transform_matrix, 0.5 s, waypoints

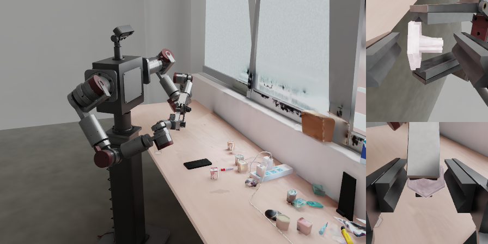R 322 -59 229, -9 95 -30, 100 10 0, 38. L 320 -67 222, 8 -85 -52, 6 -52 85, 53. Camera 934 -1679 869, -32 88 -34, 94 34 0
right matrix: -0.031 0.995 -0.092 0.322 0.295 0.097 0.950 -0.059 0.955 0.003 -0.297 0.229; gripper: 0.038
left matrix: 0.995 0.063 0.083 0.320 0.103 -0.519 -0.848 -0.067 -0.010 0.852 -0.523 0.222; gripper: 0.053

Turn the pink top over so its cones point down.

right matrix: -0.030 0.996 -0.090 0.322 0.295 0.095 0.951 -0.059 0.955 0.002 -0.297 0.229; gripper: 0.028
left matrix: 0.995 0.060 0.075 0.319 0.095 -0.521 -0.848 -0.068 -0.011 0.851 -0.525 0.221; gripper: 0.015
